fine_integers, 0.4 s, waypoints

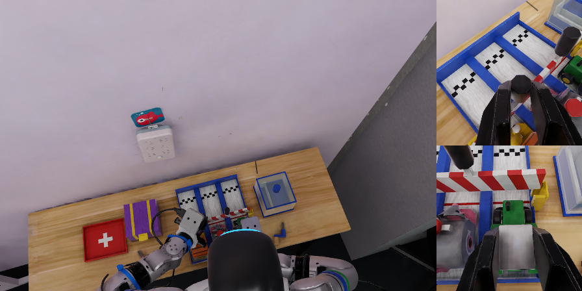R 222 -48 70, 71 16 -69, 21 -98 -2, 27. L 257 77 109, 70 -45 -55, -54 -84 0, 16. Camera -32 31 1159, 44 -1 -90, -5 -100 -1
22239,-4822,7034,-27867,-2844,-11935,2708,25660,7741,10912,24529,-7135,13186,1585

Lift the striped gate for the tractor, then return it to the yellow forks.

21183,-5112,6169,-28179,-3001,-11361,0,25668,7590,9824,24379,-7337,13516,0
